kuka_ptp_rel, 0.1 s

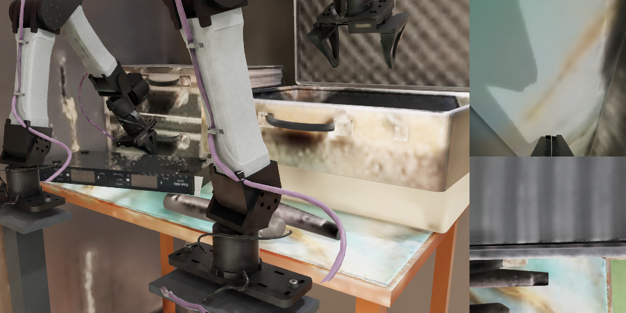R joints -13 75 91 -79 -6 -10, 278 -322 302, 47 0 -88, -2 -100 -1, 90. L joints 12 102 54 -14 15 -83, 392 312 40, 49 -17 -86, 87 6 49, 0. Camera -444 -614 309, 77 59 -22, 61 -79 0

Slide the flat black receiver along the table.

L: PTP_REL {A1 0.59, A2 0.24, A3 0.87, A4 1.32, A5 0.64, A6 0.55}
